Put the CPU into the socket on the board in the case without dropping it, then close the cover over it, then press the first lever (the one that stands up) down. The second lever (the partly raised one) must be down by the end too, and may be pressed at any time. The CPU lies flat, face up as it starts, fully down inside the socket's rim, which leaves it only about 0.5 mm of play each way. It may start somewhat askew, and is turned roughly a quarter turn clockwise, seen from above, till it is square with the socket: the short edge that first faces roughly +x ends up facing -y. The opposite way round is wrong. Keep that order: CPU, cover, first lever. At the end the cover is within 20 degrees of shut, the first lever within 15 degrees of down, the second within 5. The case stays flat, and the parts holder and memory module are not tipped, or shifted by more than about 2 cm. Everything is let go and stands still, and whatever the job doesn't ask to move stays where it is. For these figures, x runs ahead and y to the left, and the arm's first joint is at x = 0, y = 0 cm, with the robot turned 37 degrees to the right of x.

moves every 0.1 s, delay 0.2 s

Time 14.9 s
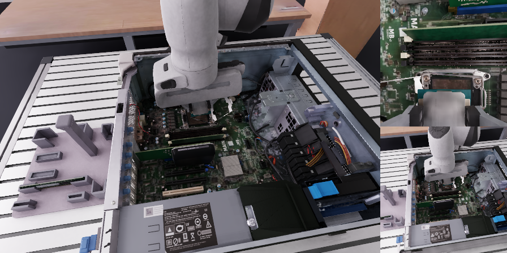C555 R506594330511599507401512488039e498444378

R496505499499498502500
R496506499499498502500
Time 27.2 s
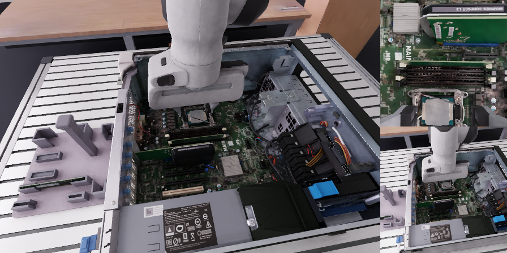C555 R502588321501600500401501485046e500443382

R496524494499501503494
R499523494498502503508
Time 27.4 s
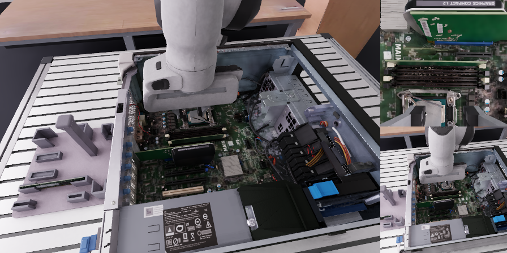C555 R500590321499600501401499485030e499444379

R504523495
R508519496
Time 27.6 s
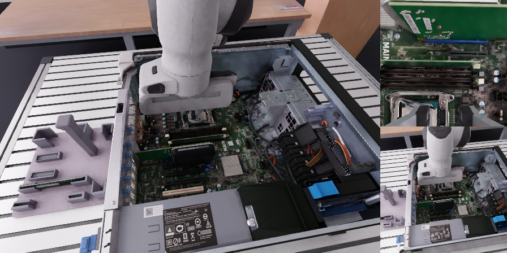C555 R497592320497600501401497485028e498445376

R507516496
R503513495
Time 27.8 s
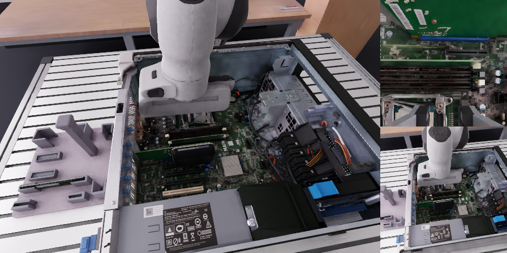C555 R497595320496600501401496486028e498447373

R501511494
R500508494
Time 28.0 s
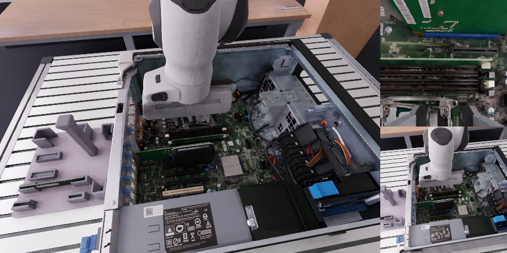C555 R498597321496600501401496485028e499448371

R502509495
R503509496
